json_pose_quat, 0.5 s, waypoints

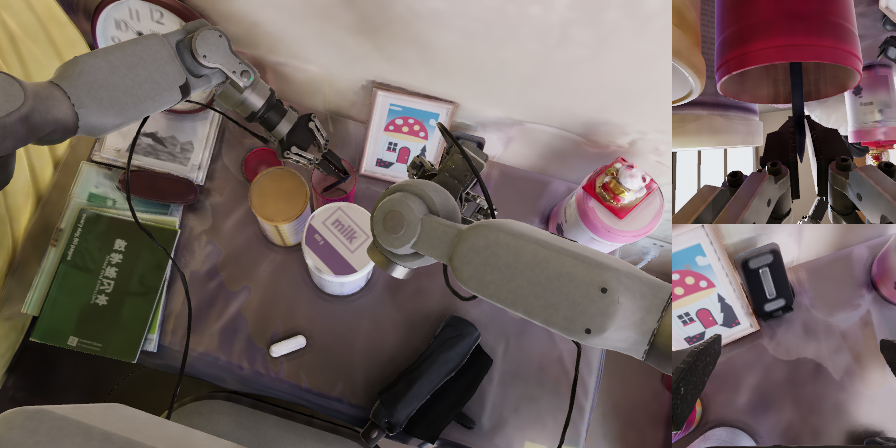R 512 -171 251, 50 -21 -84, -35 -94 3, 97. L 501 14 178, -22 -84 -50, 97 -26 0, 7. Camera 159 -82 1090, 27 9 -96, 30 -95 0
{"right": {"position": [0.512, -0.171, 0.251], "rotation": [0.065, 0.944, -0.165, 0.278], "gripper": 0.097}, "left": {"position": [0.501, 0.014, 0.178], "rotation": [0.306, 0.687, 0.527, -0.396], "gripper": 0.007}}

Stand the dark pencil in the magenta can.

{"right": {"rotation": [0.065, 0.944, -0.165, 0.279]}, "left": {"position": [0.498, 0.014, 0.158], "rotation": [0.303, 0.688, 0.526, -0.398], "gripper": 0.000}}
